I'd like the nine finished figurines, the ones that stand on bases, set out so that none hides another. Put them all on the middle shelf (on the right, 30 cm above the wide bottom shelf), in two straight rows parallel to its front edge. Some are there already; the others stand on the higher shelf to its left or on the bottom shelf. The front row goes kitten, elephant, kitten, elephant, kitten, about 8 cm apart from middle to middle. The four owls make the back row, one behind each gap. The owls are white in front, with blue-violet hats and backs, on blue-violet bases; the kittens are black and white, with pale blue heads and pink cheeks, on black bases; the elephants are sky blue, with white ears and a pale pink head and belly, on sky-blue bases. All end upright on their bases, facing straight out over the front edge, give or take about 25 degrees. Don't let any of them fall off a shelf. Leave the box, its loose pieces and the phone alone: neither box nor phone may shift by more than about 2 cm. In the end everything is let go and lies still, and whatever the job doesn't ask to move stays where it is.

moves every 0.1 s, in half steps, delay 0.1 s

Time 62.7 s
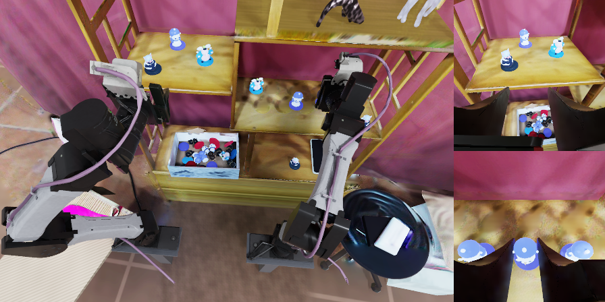C557 R577636398506527596600500493032 L459598361517492598599501483058

R496540502494498503490
R496538500494498505490
R496534500494498503490
R496532500494498503490
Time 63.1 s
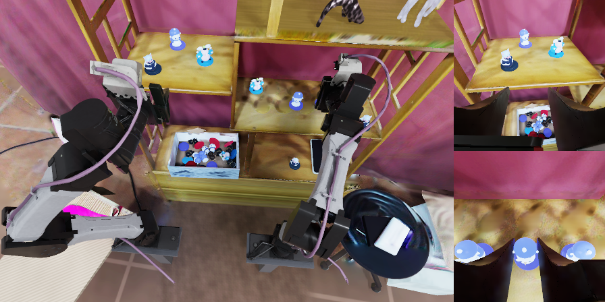C557 R578637399506527596600500493032 L459598361517492598599501483058

R496524500
R496512500
R496506500
R496506500
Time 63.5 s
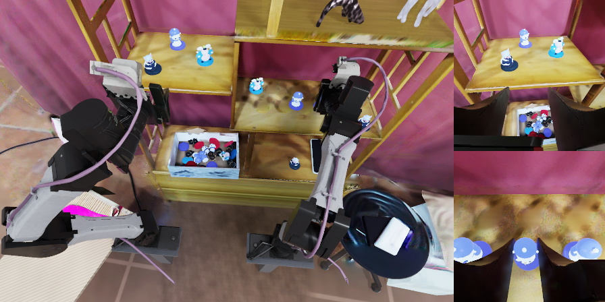C557 R578641399506529596600501493032 L459598361517492598599501483058

R498506498
R498506498
R498506498
R498506498
R500506498
R500506498
R500506498
R498504498498500502528
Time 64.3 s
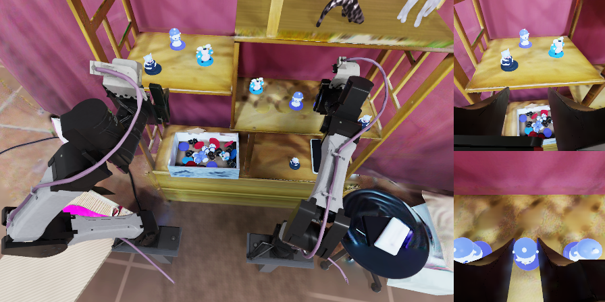C557 R577641399506528596600501494032 L459598361517492598599501483058

R498504498498500502528
R500500500498500500521
R502484502
R502482502
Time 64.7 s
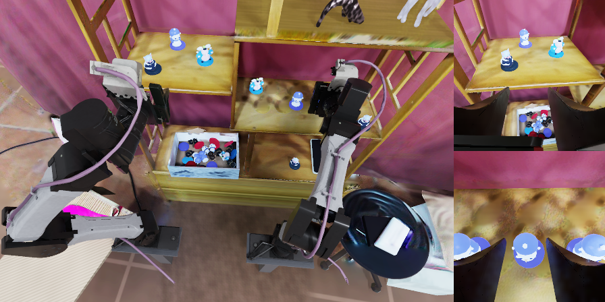C557 R577644398505531595600502494058 L459598361517492598599501483058

R502482502
R502482502
R501474488
R499466474
R496456458
R496444446508500497500
R487434435512500495500
